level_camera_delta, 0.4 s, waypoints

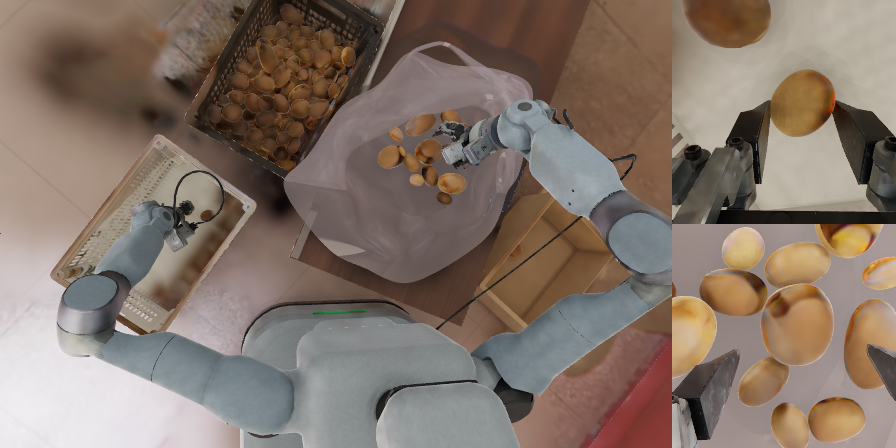R 456 1106 195, -17 98 1, -58 -11 81, 84. L -262 1434 42, 10 98 18, -84 18 -51, 39. Camera 1468, 15 99 -1, 99 -15 0

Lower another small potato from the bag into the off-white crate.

R494547503500500500501 L500490501501500501515
